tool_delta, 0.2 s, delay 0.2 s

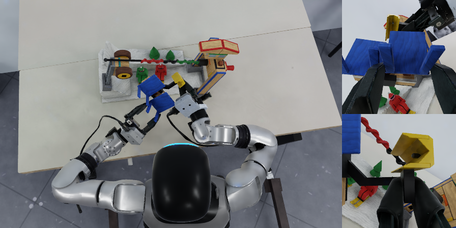R 33 812 359, -40 3 91, 80 -47 37, 8. L -58 842 283, 76 -23 61, 61 58 -54, 47. Camera 1013, 0 95 31, 100 0 0

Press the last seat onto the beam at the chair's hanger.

R500500500500500500492 L493500497500500497487
